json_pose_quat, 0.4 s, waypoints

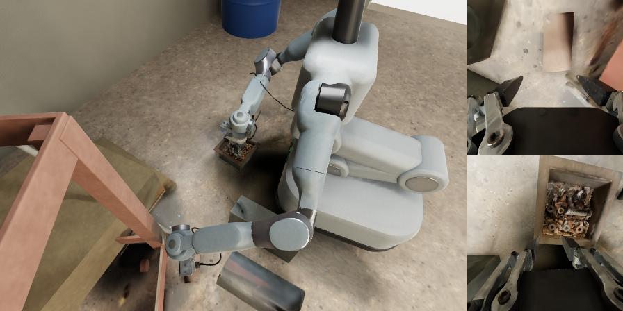R 288 60 144, 3 -13 -99, -8 -99 12, 46. L 300 592 106, 7 -12 -99, 88 48 0, 100. Camera 59 737 1158, 21 -53 -82, -93 -36 0
{"right": {"position": [0.288, 0.060, 0.144], "rotation": [0.063, 0.997, -0.040, 0.019], "gripper": 0.046}, "left": {"position": [0.300, 0.592, 0.106], "rotation": [0.060, 0.507, 0.859, -0.034], "gripper": 0.100}}

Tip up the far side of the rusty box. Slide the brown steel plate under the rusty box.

{"right": {"position": [0.293, 0.088, 0.115], "rotation": [0.081, 0.989, -0.126, 0.006]}, "left": {"position": [0.292, 0.641, 0.058], "rotation": [0.061, 0.488, 0.870, -0.033], "gripper": 0.101}}
